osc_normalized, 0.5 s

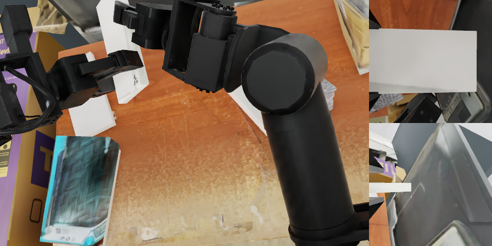R 513 -15 223, 68 64 -36, 22 -64 -73, 33. L 444 20 168, 39 -62 -68, -3 -75 66, 80. Camera 106 -225 739, 36 25 -90, -8 -95 -29

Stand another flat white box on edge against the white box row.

[0.001, 0.047, -0.049, -0.009, -0.010, 0.002, 0.62, 0.000, 0.000, 0.000, 0.000, 0.000, 0.000, -0.28]
